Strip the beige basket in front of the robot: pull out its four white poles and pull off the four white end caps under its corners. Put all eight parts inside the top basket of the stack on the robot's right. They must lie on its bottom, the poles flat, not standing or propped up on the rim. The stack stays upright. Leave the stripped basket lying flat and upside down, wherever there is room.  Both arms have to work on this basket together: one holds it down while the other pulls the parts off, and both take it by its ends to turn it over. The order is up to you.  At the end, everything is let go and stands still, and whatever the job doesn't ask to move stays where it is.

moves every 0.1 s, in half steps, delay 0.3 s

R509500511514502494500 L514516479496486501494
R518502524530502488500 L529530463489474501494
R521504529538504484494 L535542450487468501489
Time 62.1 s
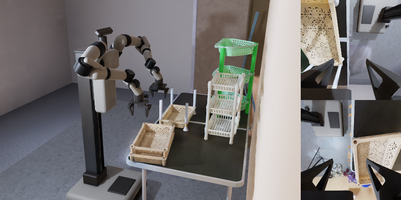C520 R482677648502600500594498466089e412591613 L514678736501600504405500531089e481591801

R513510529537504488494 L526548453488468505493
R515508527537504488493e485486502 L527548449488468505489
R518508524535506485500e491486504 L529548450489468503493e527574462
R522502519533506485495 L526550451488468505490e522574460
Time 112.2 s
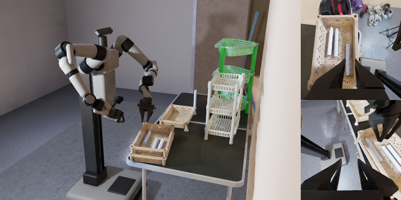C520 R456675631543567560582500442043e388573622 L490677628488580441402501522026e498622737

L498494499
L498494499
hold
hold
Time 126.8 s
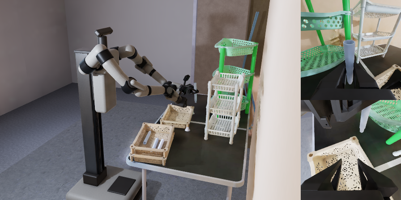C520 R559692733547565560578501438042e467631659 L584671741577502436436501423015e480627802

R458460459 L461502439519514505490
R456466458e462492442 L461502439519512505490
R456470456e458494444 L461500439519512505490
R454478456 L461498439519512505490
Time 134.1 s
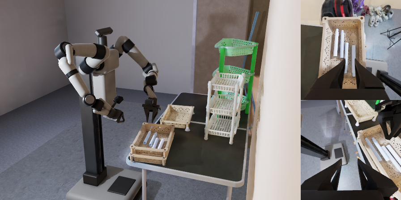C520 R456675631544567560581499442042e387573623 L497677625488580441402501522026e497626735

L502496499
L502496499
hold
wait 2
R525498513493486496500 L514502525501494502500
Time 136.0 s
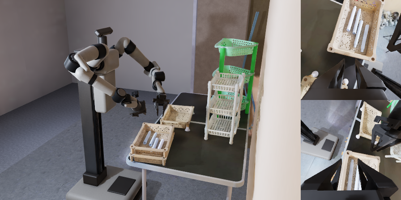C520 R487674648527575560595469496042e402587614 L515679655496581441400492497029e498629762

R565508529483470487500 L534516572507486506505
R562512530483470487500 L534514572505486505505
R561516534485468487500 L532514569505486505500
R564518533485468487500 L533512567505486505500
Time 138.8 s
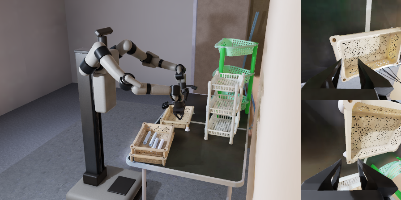C520 R548692678516594529523468592042e465620644 L562691745512595472464478409043e492618792

L518496524502490501500
L512500518501492502500
L506502510501496502500e510478488
L506500510501496502500e510472488
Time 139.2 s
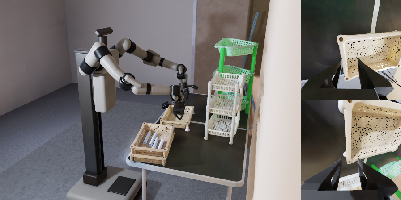C520 R548692678516594530523467592042e465620644 L564691749512596474469479407043e493614791

L510494507
L512494510500494500500
L507500506
L505502505e508482488
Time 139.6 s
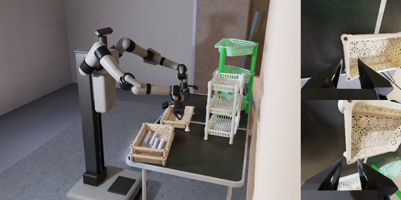C520 R548692678516594530523467592042e465620644 L565692752511596476473480406043e494611790

L503500503e507482490
L504496501
L505496497
L503498497
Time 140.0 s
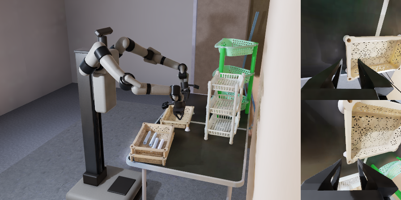C520 R548692678516594530523467592042e465620644 L566692754511596476475480405043e495610789

L503498497
hold
hold
hold
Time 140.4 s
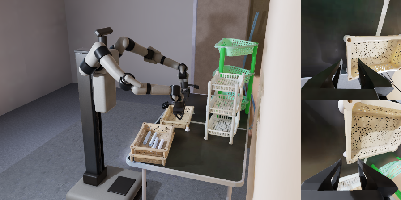C520 R548692678516594530523467592042e465620644 L566692754511596476475480405043e495609788

hold
R507522506 L504522495500496500500
R511544513 L508544492502492501500
R509552521 L506552487501494502500
R499550527 L497554487
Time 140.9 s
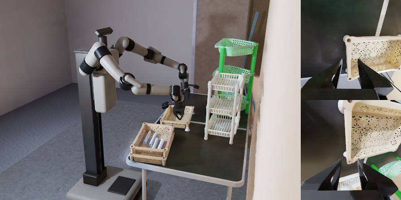C520 R548692678516594529523468592042e466621645 L567692753512596476475479405043e495609788

R500538521 L499542489e509508476
R501532517 L500534492e508502477
R501530517 L500530494500500500495
R499532516 L505524489499498498495
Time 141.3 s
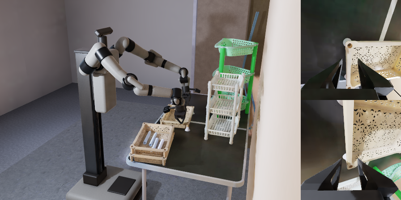C520 R551700679517594529523468592042e469623651 L569700751512596477479479405043e497614783

R498520516 L500518492
R494510515501498502460 L494512498501500502462
R495504509501498502460 L495506503501500502463e502496492
R495504505501500502472 L497504503501500502477
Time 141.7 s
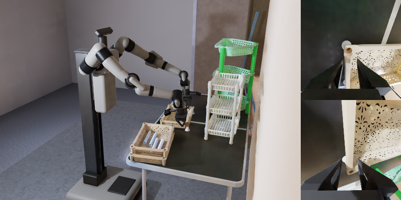C520 R552705680517594528523468592042e472623656 L570705750513596476479479404038e498615780

R496504505502500501492
R496504501 L497502503
R496506501 L495504503
R496506499 L497502503
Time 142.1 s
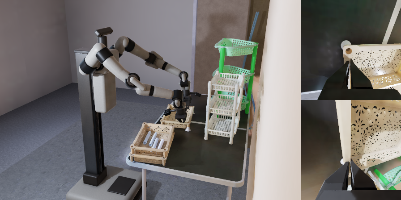C520 R552705682517594529523468592004e472623658 L569706750513596476479479404003e499615779

R496494501 L499490502
R497482503 L499480502
R498474499 L499472502
R505466495 L504464499
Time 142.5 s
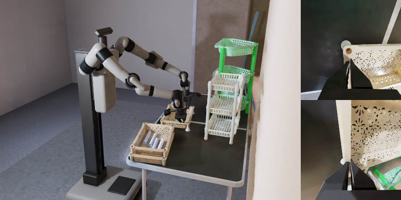C520 R552705682516594529523467592004e472623657 L569706750512596476479479404003e499615779

R509472496 L506474500
R509482496 L506484502
R505492497 L502496501e501488498
R504494499 L501496502
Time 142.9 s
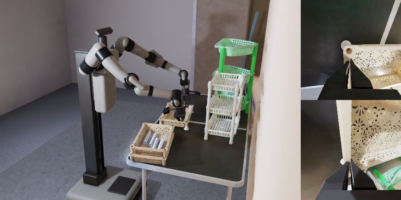C520 R550702682515594531523467591004e470623654 L568702750511597477479480404003e498613780

R506492500 L506494502
R506492500 L506496502
R504492499
R504494499
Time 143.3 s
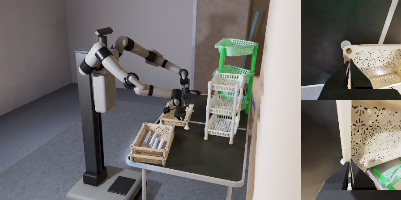C520 R550702682515594530523467591003e470622654 L568701750511597477479480404003e498611780

R504496501
hold
hold
hold
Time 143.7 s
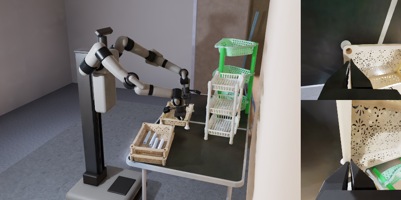C520 R551701682516594530523467592003e470622653 L569701750511597477479479404003e498611781

R502482501496502486498 L506482500496508484498
R504464501491506473498 L511464499494516471498
R499454498493506467498 L506452500491514466498
R498458491493506467498 L507456498490508468498
R496462493492504469498 L503462497490506470498
R494468498490504470498 L499470502492506471499
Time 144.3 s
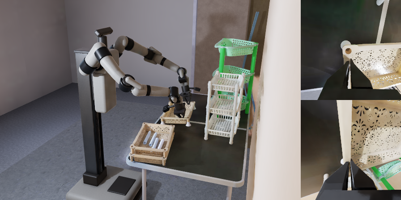C520 R552696683529593525520469593003e464623644 L572696750524593473471480406002e495607787

R496468499490504468498 L499472502492504471499
R498468501490504468498 L501472502492504471499
R498470501490504468498 L502474501490506470499
R498474501488504468498 L502478501490506468499
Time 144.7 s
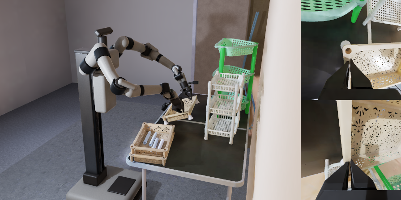C520 R553687682551584518516470594003e454624633 L575686749545582464463481409002e489602796

R495478503488504468498 L499480502492506471499
R496478501490504470498 L500482500492506471499e487494511
R497480503488504470498 L501484498490506470499
R497480503488504468498 L503484497490506470499
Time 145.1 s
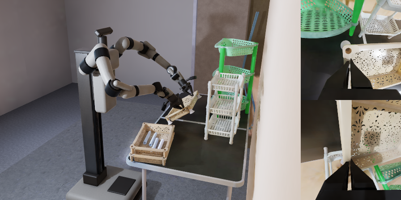C520 R554679682570570510512474596003e448625629 L578679748562566457456483412002e484599801

R499482502488504468498 L502488499490506470499
R498486501488504468498 L501494498489504472499
R497490503488504468498 L501500498487504471499
R497492503488504468498 L505502497487506471499
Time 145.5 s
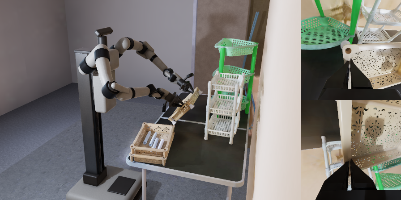C520 R555674683585553503509480598003e444627627 L580673748573546450450487414002e482600803

R498496501486504469498 L507508498487504471499
R499500504486506469498e511506513 L505510497487504471499
R498504506486506469498e520500518 L505512497487504471499
R501502504486504469498 L507512498487504471499
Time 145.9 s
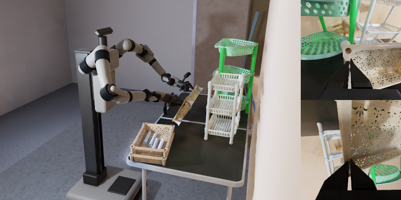C520 R555671683595531497508487599003e442631629 L582670747580523444445491417002e482607803

R504498501485504467498 L510510494486504469499
R506498502485504467498 L508514494483504470499
R508500502484502468498 L509518496485502473499
R507502504485502471498 L509518496486502475499
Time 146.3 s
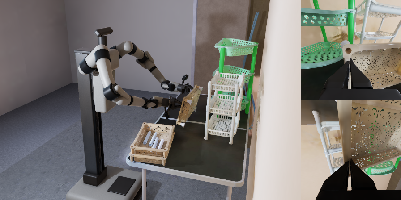C520 R554672684599510491509493599003e447631633 L583671747580500440440497420002e484619799

R505506505488502478498 L507522496488500482499
R504510507490502483498 L504524499491500487499
R501512504496502491498 L501524496495500495499
R499516504 L501524498
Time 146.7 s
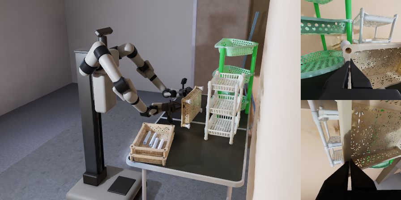C520 R555674684599487489511502599003e459626645 L585673747576477439438502422002e484635790

R498514501e510500524 L499516498
R497514503e511498526 L500516500
R500508506 L500514500
R501506502 L502510499
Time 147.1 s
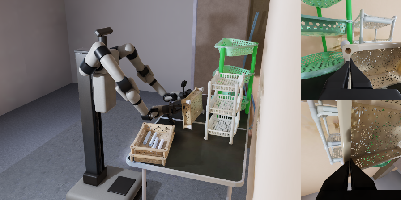C520 R555676684598483488513504599003e461627650 L586675746575473440438503422002e485641785

R498508501 L499512496
R498506501500500500525e506500514 L501510498499500502526
R498504501500500500525e506498514 L500506500498500499525
R499500502500500500520 L498504499498500501520
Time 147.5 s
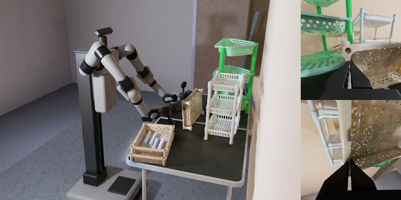C520 R555678684598483488513504599003e463627654 L586677747575473440438503421002e484642784

R503494497 L494506490
R502498494 L496506491
L497506495
L499504496
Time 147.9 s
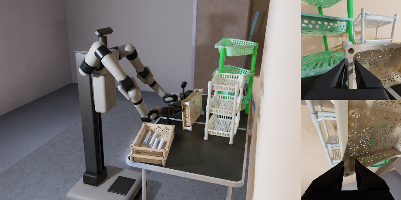C520 R554679685598483490511505599026e463627655 L586677748576472441439503421026e485643783

R501504498502502509500 L499506496509502511500
R501504498503502519500 L501502496518502518500
R501502502501500525500 L505494505524502519500
R502500499501500525500 L513482514522500517500
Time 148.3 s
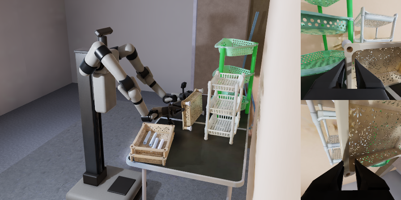C520 R555679684598484488513504599027e463626655 L586679747576474440439502421027e484642784

R503500497501500525500 L510484507522504517500
R502500501503498526500 L506494502522504519500
R502502501503498528500 L505494504521504521500
R502502501501498527500 L505490504522504519500
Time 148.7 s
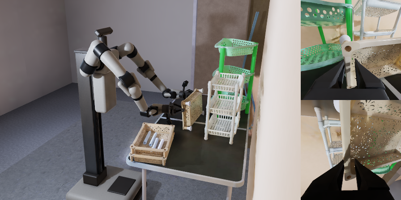C520 R555680684599500486514504599027e464618651 L586680747578494437437503422027e485631792

R502500501501498525500e491468474 L507488504522504519500
R500500500503498526500e490470476 L507490504522504519500
R499504498503498526500 L506492502519506520500
R499506498503496528500 L505490504519506520500
